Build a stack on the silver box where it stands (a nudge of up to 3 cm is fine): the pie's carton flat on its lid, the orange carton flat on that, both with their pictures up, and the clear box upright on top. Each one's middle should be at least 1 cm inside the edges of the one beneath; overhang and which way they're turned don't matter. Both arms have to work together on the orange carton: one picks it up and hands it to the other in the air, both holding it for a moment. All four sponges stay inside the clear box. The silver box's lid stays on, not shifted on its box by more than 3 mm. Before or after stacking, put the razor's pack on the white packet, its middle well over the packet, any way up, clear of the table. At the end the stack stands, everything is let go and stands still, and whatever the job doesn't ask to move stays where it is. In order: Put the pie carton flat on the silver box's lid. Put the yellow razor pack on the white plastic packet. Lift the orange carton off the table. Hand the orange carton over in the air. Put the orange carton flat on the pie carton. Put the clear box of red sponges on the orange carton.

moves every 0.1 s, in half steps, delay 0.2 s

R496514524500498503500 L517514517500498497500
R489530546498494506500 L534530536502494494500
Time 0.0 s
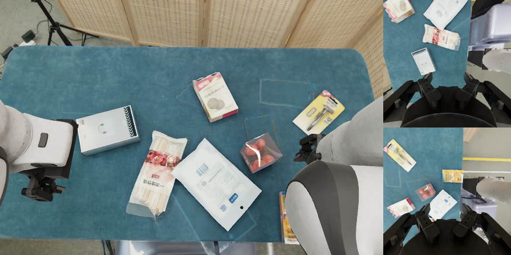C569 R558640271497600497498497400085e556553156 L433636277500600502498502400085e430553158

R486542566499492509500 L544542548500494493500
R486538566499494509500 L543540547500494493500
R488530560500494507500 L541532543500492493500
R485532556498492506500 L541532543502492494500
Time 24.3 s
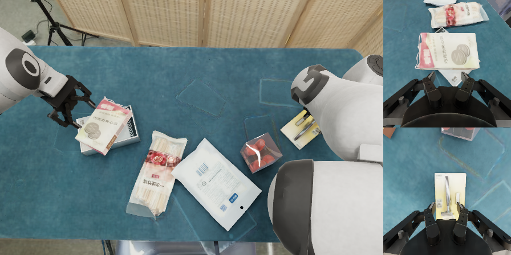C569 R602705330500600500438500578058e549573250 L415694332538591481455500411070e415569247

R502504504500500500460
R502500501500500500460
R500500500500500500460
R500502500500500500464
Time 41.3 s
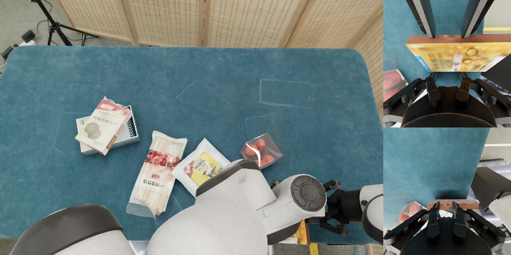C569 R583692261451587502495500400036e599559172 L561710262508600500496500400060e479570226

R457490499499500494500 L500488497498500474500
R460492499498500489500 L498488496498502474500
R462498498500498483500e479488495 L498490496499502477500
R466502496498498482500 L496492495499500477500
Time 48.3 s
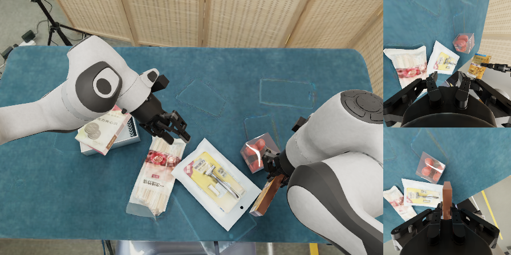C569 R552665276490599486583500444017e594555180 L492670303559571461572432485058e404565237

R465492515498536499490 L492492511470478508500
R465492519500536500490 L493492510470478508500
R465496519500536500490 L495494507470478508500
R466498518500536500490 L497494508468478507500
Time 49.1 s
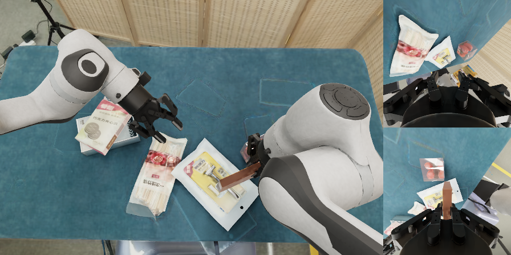C569 R538663282484598493541500409017e586551185 L487668307566558453575447540055e405569242

R462514515500536500490 L503496500471478507500
R463514518501536498490 L500498500470478508500
R464516516501536498490e455488522 L504496501470478508500
R463516518500536500490 L504496501470478508500
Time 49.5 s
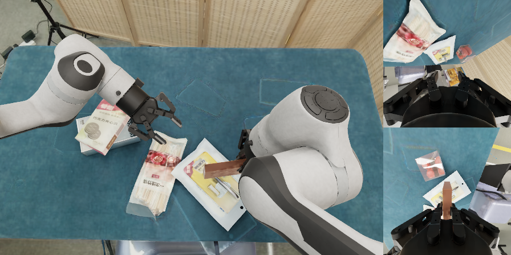C569 R531665285482598497515500401017e580549188 L487667307571552453569463563055e405569243

R466516518500538500490 L502496501470476508500
R466516518500536500490 L502496501473476508500
R478508511500520500490 L503496500485488504500
R480508511500518500490 L504496501488490504500
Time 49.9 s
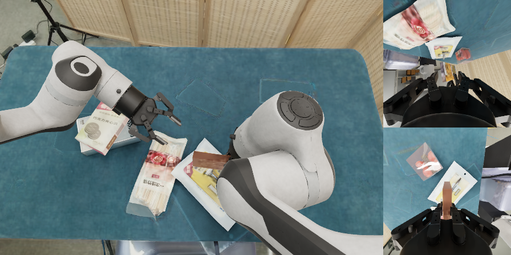C569 R523669289483598503483500401017e572547193 L487667307577545455556486582055e405570244

R482506512500522500490 L504496501484488506500
R478510511501520498490 L502498501485488504500
R483508507498512499490 L501498498490492503500
R490504508500510500490 L504496501
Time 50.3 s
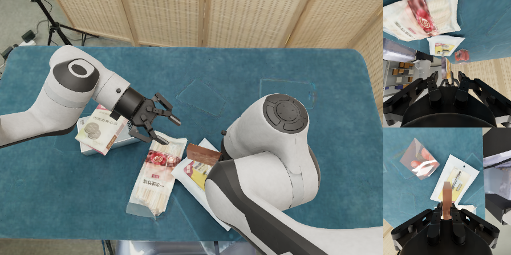C569 R519670291483598506468500405017e567546196 L487667307580543457549497587055e405569243

R490502508500512500490 L502496501
R485506507500514500490
R485508507500512500490
R486504510500512500490
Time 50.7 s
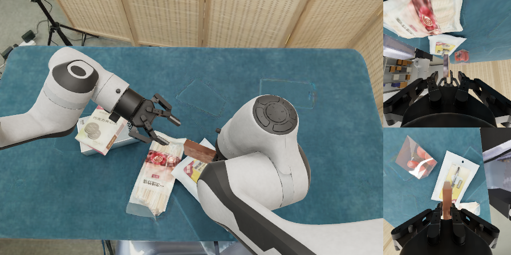C569 R517672292484598507460500409017e564546197 L487667307580542457547500588055e406569243

R489502505500508500490
R493500503
hold
hold
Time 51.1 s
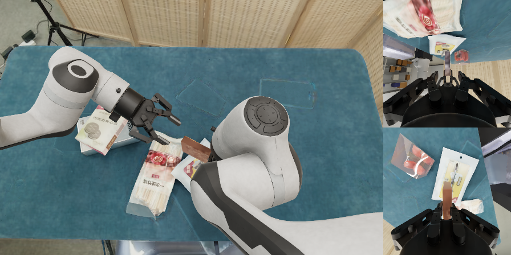C569 R514673293485598508453500412017e562546199 L488667307580542458547500589055e406568243

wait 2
L513508492
L523516484
L531522480
L530520485
L526514487500500500460
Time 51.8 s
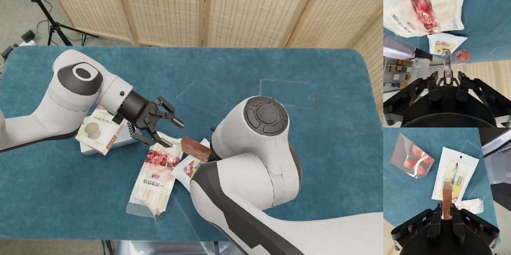C569 R514672293485598508453500412017e562546199 L491668305580542457547501588055e407568243

L528514488500500500460
L517510493500500500460
L506506499501500498460
L499500502501500498469
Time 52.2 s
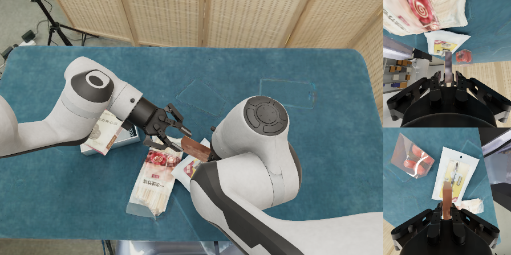C569 R514672293485598508453500412017e562546199 L495671303580542457547501588041e409568244

L500500500500500500479
L500500497500500500483
L500500497500500500483
L500500497500500500483
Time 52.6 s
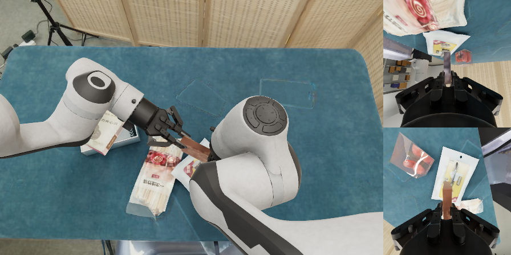C569 R514672293485598508454500411017e562546199 L496672303580542457547500588017e409569244

hold
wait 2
R502500501500500500533
R502500501500500500533
R502500501500500500533
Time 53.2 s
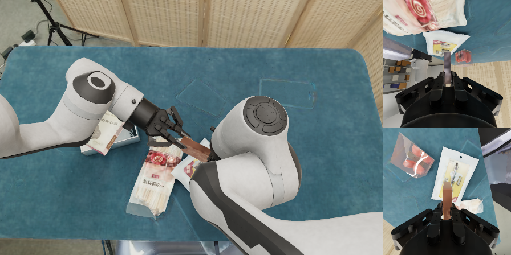C569 R514672293485598508454500411017e562546199 L496672303580542458547500588017e409569244

R496498499500498500524
R495472497500500500524 L501500506
R497444498500500500516 L502500504
R517440500496506499515 L488500511503500500490
